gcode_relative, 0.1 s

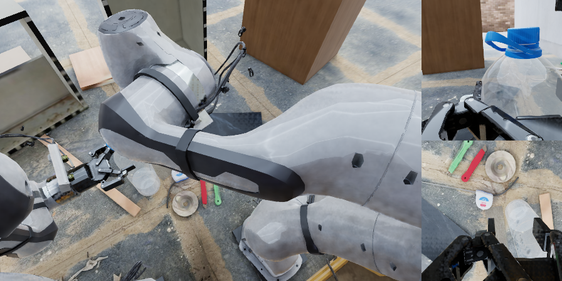R 283 -36 356, 2 1 -100, -20 98 0, 48. L 378 59 262, 3 -100 2, -100 -3 0, 83. Camera -39 11 858, 47 -28 -84, -51 -86 0

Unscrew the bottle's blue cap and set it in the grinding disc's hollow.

T1 G91 G1 X18.3 Y19.6 Z4.1 A0.0 B0.1 C0.6 S47.6
T2 G91 G1 X0.0 Y0.0 Z0.0 A0.0 B0.0 C0.0 S42.9
